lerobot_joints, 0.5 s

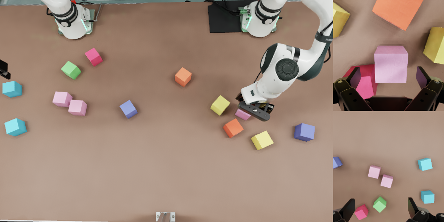R joints -3 1 4 -92 1 90 -9, 549 -509 446, -5 1 -100, 18 -98 -2, 88. L joints -8 15 -8 -130 5 145 12, 516 387 90, 0 0 -100, -51 -86 0, 88. Camera 855 42 1027, -33 -3 -94, -1 100 -3
{"right_j1.pos": -2.5, "right_j2.pos": 1.0, "right_j3.pos": 3.5, "right_j4.pos": -91.7, "right_j5.pos": 0.8, "right_j6.pos": 89.7, "right_j7.pos": -9.3, "right_grip.pos": 100, "left_j1.pos": -7.9, "left_j2.pos": 14.6, "left_j3.pos": -8.0, "left_j4.pos": -130.4, "left_j5.pos": 4.6, "left_j6.pos": 145.2, "left_j7.pos": 11.6, "left_grip.pos": 100}

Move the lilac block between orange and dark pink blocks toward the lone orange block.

{"right_j1.pos": -2.6, "right_j2.pos": -4.2, "right_j3.pos": 3.4, "right_j4.pos": -102.0, "right_j5.pos": 1.3, "right_j6.pos": 94.5, "right_j7.pos": -7.1, "right_grip.pos": 100, "left_j1.pos": -8.6, "left_j2.pos": 21.9, "left_j3.pos": -7.1, "left_j4.pos": -128.4, "left_j5.pos": 6.6, "left_j6.pos": 150.5, "left_j7.pos": 10.1, "left_grip.pos": 100}
